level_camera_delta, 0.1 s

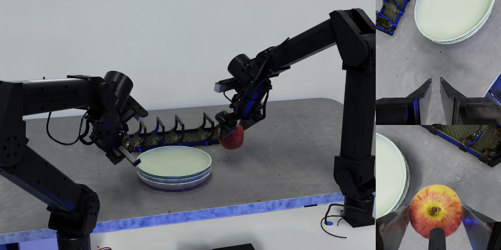R 116 461 1219, -34 88 33, 71 1 70, 67. L -164 438 1009, 3 80 60, 67 43 -61, 12. Camera 558, 0 34 94, 100 0 0

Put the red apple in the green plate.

R501498501501501499459 L500500500500500500501
